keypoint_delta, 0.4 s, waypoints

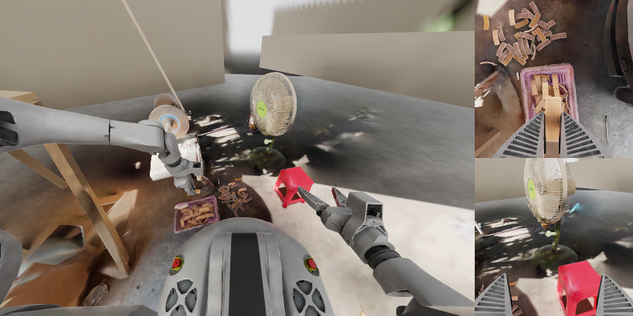R 301 424 294, 2 38 93, 100 1 -3, 119. L -231 600 407, 7 99 10, 16 9 -98, 19. Base. Camera 979, 0 67 75, 100 0 0

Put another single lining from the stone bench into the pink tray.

R500500500 L473646489471496553476493513 B500500500
